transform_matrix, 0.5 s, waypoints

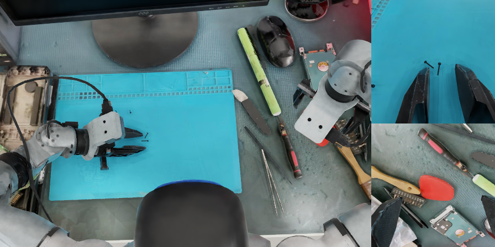R 259 -228 120, -10 4 -99, 64 77 -3, 81. L 260 98 14, 12 -86 -49, -99 -15 2, 23. Camera -2 15 851, 33 -1 -94, -3 -100 0
right matrix: -0.762 0.640 -0.098 0.259 0.640 0.768 0.039 -0.228 0.100 -0.033 -0.994 0.120; gripper: 0.081
left matrix: 0.095 -0.988 0.121 0.260 -0.482 -0.153 -0.863 0.098 0.871 0.024 -0.491 0.014; gripper: 0.023

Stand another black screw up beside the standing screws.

right matrix: -0.765 0.639 -0.080 0.262 0.638 0.769 0.044 -0.227 0.089 -0.018 -0.996 0.123; gripper: 0.082
left matrix: 0.092 -0.987 0.133 0.262 -0.484 -0.161 -0.860 0.099 0.870 0.014 -0.492 0.007; gripper: 0.000
